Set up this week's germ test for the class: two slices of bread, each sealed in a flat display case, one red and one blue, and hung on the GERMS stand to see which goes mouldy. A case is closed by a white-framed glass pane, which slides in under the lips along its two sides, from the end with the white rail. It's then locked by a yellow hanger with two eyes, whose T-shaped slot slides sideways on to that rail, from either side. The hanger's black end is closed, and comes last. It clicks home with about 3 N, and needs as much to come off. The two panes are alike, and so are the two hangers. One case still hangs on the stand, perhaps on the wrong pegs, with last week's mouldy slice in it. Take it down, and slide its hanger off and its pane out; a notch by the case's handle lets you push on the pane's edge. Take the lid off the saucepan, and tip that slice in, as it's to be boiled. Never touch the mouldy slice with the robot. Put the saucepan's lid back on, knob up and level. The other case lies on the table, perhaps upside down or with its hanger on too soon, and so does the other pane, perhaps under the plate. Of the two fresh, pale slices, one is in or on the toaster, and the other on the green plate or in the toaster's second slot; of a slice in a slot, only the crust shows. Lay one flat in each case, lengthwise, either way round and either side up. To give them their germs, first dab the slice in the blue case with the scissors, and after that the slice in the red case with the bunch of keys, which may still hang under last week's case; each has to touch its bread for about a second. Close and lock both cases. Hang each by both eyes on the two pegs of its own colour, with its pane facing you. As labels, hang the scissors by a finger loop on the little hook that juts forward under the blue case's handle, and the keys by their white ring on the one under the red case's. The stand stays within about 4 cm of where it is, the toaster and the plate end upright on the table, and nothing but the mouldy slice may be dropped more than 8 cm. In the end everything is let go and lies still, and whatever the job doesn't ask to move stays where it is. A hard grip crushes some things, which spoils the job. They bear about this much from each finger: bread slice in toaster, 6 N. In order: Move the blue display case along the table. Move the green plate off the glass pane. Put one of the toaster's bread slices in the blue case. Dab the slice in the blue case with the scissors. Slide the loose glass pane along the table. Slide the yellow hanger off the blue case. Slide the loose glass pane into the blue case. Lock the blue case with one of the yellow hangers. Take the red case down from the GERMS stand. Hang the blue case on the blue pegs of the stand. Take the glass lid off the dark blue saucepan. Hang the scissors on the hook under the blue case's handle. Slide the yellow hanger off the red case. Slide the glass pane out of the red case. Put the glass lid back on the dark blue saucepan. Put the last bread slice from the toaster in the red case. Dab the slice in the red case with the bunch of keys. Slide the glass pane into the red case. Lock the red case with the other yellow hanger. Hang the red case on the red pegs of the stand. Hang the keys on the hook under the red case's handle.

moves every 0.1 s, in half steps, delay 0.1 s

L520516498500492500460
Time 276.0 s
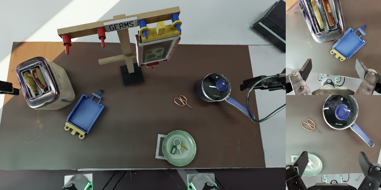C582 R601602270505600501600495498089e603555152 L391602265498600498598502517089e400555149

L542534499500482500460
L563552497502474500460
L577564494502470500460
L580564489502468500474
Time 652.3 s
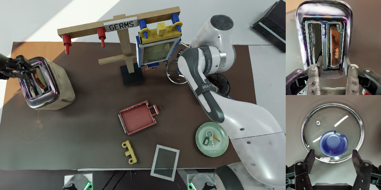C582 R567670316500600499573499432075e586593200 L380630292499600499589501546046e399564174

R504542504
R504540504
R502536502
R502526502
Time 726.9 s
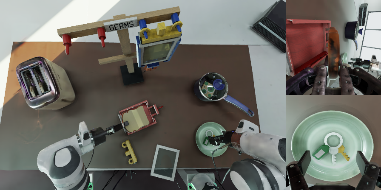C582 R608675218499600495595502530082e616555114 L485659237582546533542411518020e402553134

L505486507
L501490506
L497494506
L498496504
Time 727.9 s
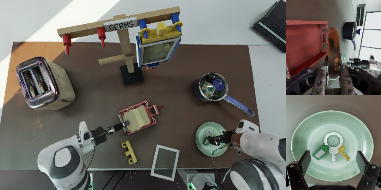C582 R608675218499600495595502530082e616555114 L486658238583544534541410517020e402553134

L514548504503506494500
L514562504501506492500
L511566505499506494500
L507562507496504496500
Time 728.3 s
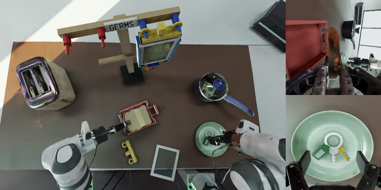C582 R608675218499600495595502530082e616555114 L488661238585541534539409514020e403554138

L505554509
L507544511
L507532511
L505530511
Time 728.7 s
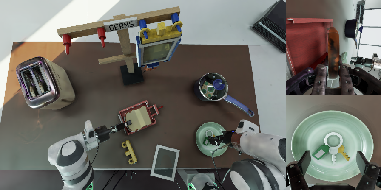C582 R608675218499600495595502530082e616555114 L488667238585541533538409514020e406554143

L505528511
L505530511
L509530513
L511530513
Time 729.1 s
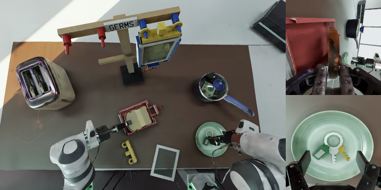C582 R608675218499600495595502530082e616555114 L488669238585541533538409514020e407554145

L511526513
L509522511
L507518511
L507516509
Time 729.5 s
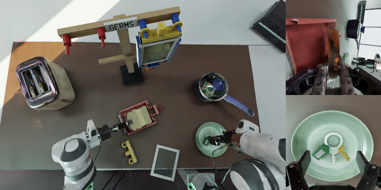C582 R608675218499600495595502530082e616555114 L489671238585541533538409514020e408555147

L505514509
L501510506
L500506504
hold
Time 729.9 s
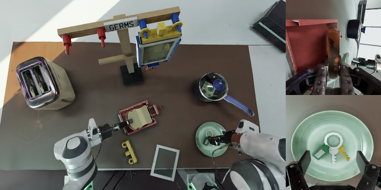C582 R608675218499600495595502530082e616555114 L490673239586540532537408515020e409555149

hold
L502496496
L500496496
L500496496
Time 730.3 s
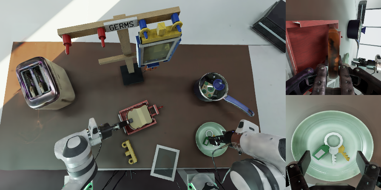C582 R608675218499600495595502530082e616555114 L490673240586540532537408515020e409556150

L498496498
L498496498
L498496498
L498496498
L498496498
L498496498500500502524
L498496498500500502524
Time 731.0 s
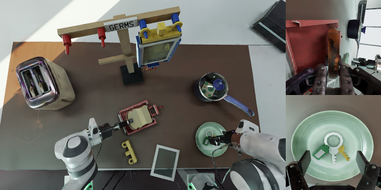C582 R608675218499600495595502530082e616555114 L490673240586540532537408515021e409556150

L498496498500500502523
L498498498500500502510
hold
hold
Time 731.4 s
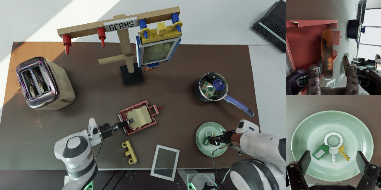C582 R608675218499600495595502530082e616555114 L490673240586540532537408514045e409556150

hold
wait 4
L496508496
L492514495
L483516490
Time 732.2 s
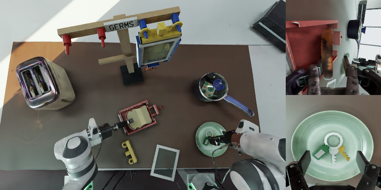C582 R608675218499600495595502530082e616555114 L490673240585541532538409515045e409555150

L475516489
L467510488
L463504488
L456488483
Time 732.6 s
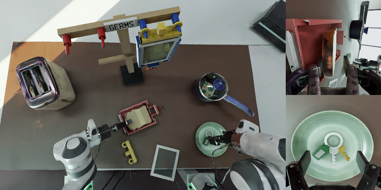C582 R608675218499600495595502530082e616555114 L487675238585542532539409517045e408555149

L448476478504502496500
L446436474504502496500
L447398470503504494500
L468378458511506505500
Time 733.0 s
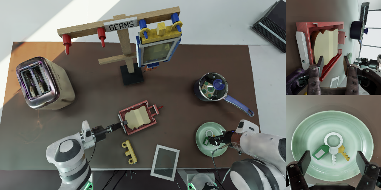C582 R608675218499600495595502530082e616555114 L480671236585543532539409516045e404554141

L486374448520506516500
L507390434529508527500
L522404424533512534500
L531418421534514536500
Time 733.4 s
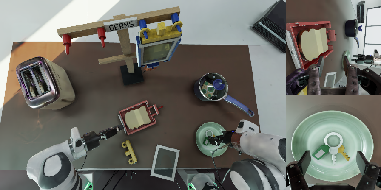C582 R608675218499600495595502530082e616555114 L479655232581547535548412506045e397554124

L530424427534514536500
L530428431534514536500
L529430435534512536500
L531430435534512536500
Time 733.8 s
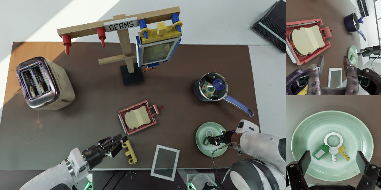C582 R608675218499600495595502530082e616555114 L484643223573556540564424488045e391558107

L531430433534514538500
L531430433532514538500
L527432435532512536500
L521436438534510538500
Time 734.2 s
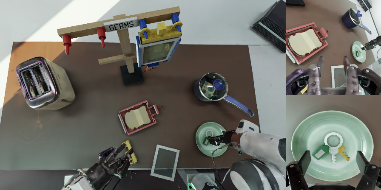C582 R608675218499600495595502530082e616555114 L490631214564561547576442472045e387564095

L515440439534510540500
L512442441534510542500
L514436443532510542500
L518438450528508537500
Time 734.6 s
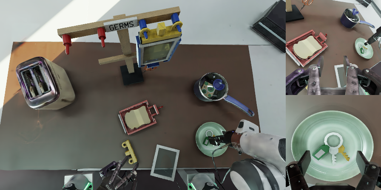C582 R608675218499600495595502530082e616555114 L495621205555563556584464459045e390575078

L517444456525508533500
L511466473514504524500
L504484484506502515500e521528476
L501496494499500510500
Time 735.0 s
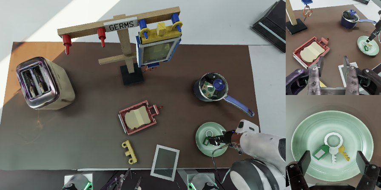C582 R608675218499600495595502530082e616555114 L497613199548561562586481452045e393586068

L500502498497502508500
L502502498497502508500
L502500496497502508500
L502498496497502506500
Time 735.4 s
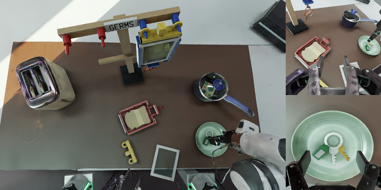C582 R608675218499600495595502530082e616555114 L497613199547562563586482453045e394587067

L502496498
hold
hold
hold
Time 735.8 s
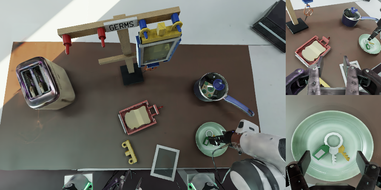C582 R608675218499600495595502530082e616555114 L498613198546564562586484452045e396587067

hold
L500502496e496498502
L507510489496504504500e491490509
L517522476491508507500e482478518
L531536457485514510500e470460535
L543550438476518516500e458442554
